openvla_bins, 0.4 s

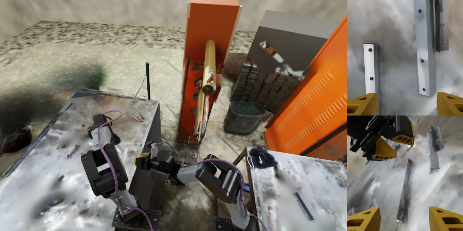R -179 215 801, -90 -17 40, 41 -5 91, 39. L -346 168 862, -20 45 87, 70 -55 45, 46. Camera 852, 2 -65 -76

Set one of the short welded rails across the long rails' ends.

128 128 128 128 128 128 107 135 120 137 126 126 124 128
